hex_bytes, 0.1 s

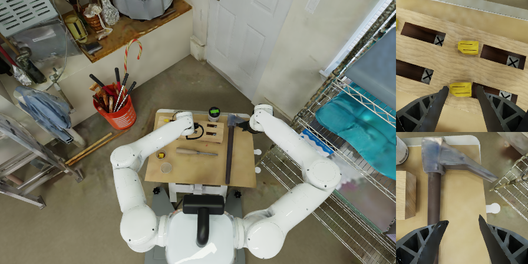R 300 1033 538, 2 96 26, 99 1 -11, 43. L -55 1130 585, -5 94 34, 98 -1 18, 40. Camera 1220, 2 89 45, 100 -2 0

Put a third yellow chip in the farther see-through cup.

8008008008008008007AC8018037F1800800800845
